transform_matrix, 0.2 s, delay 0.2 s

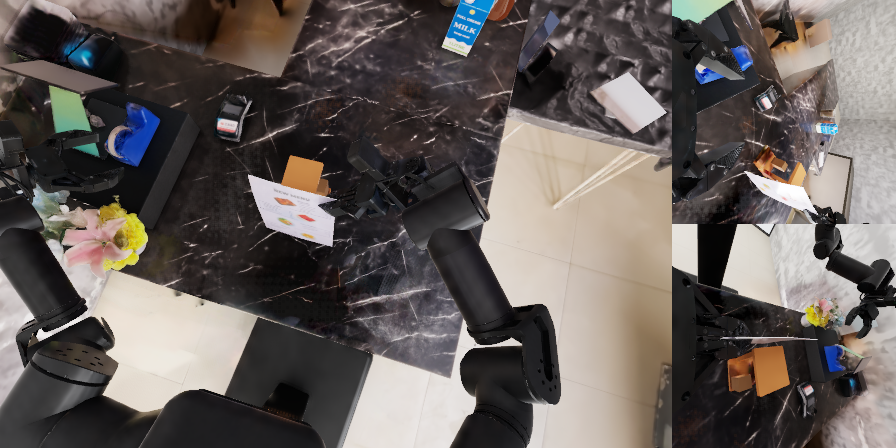R 448 70 275, -28 68 -68, 96 13 -27, 2. L 376 560 296, 73 -37 -57, -46 -89 -1, 103. Camera 251 -36 1038, 21 9 -97, 38 -92 0
right matrix: 0.095 0.955 -0.279 0.448 0.723 0.127 0.679 0.070 0.684 -0.266 -0.679 0.275; gripper: 0.002
left matrix: 0.504 -0.461 0.730 0.376 -0.276 -0.887 -0.370 0.560 0.818 -0.015 -0.575 0.296; gripper: 0.103

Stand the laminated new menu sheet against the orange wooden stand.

right matrix: 0.094 0.956 -0.279 0.453 0.724 0.126 0.678 0.072 0.683 -0.266 -0.680 0.274; gripper: 0.000
